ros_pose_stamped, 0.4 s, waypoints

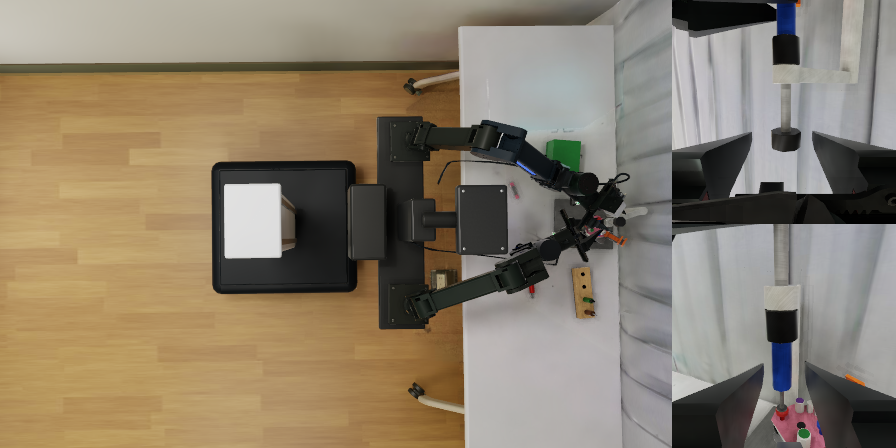R 540 -1 164, 89 44 9, 44 -90 0, 35. L 539 8 281, 81 -56 -19, 57 82 0, 60. Camera -266 -50 1983, 2 2 -100, 100 1 2
right_pose: {position: {x: 0.5399, y: -0.0012, z: 0.1644}, orientation: {x: -0.656, y: -0.152, z: -0.720, w: 0.168}}
right_gripper: {position: 0.0352}
left_pose: {position: {x: 0.5387, y: 0.0084, z: 0.2807}, orientation: {x: 0.229, y: 0.736, z: -0.190, w: 0.608}}
left_gripper: {position: 0.0600}

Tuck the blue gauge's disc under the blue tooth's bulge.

right_pose: {position: {x: 0.5213, y: -0.0300, z: 0.1706}, orientation: {x: -0.669, y: -0.189, z: -0.692, w: 0.192}}
right_gripper: {position: 0.0360}
left_pose: {position: {x: 0.5011, y: 0.0435, z: 0.2850}, orientation: {x: 0.231, y: 0.731, z: -0.190, w: 0.613}}
left_gripper: {position: 0.0597}
